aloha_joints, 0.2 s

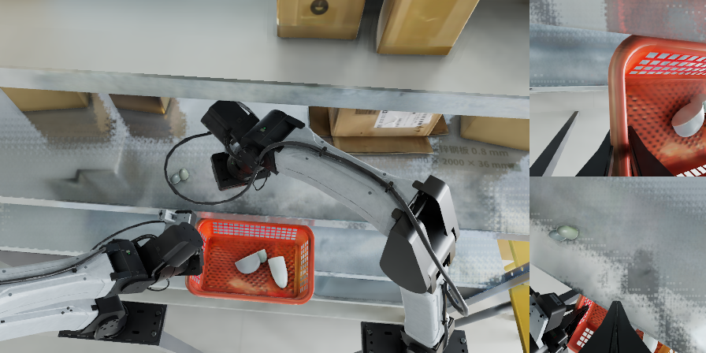R joints 55 116 107 -57 -1 30, 277 88 80, 22 35 -91, 45 -87 -22, 0. L joints -54 57 14 -18 -13 -54, 156 162 -68, 46 -25 -85, 0 -96 28, 12. Camera -93 -14 739, 50 4 -87, 8 -100 0
[-0.935, 1.000, 0.245, -0.313, -0.226, -0.946, 0.12, 0.958, 2.019, 1.859, -0.989, -0.017, 0.522, 0.00]

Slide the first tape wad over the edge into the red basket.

[-0.934, 0.994, 0.248, -0.314, -0.226, -0.941, 0.00, 0.942, 2.128, 1.980, -0.893, -0.182, 0.720, 0.00]
